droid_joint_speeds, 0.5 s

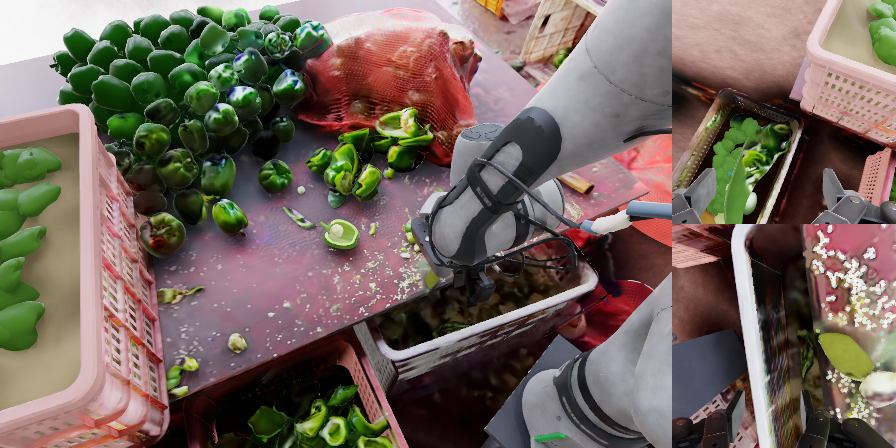R joints 9 5 -22 -167 8 156 -83, 247 -451 378, -26 9 -96, 84 -47 -27, 51. L joints 9 -64 4 -164 -1 128 12, 347 447 754, 48 1 -88, -1 -100 -2, 89. Camera 155 -11 1138, 41 -40 -82, -69 -73 1

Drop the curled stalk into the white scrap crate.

[0.00, -0.27, -0.06, 0.03, -0.23, -0.22, 0.39, 0.43, 0.00, 0.00, 0.00, 0.00, 0.00, 0.00, 0.00, 0.00]
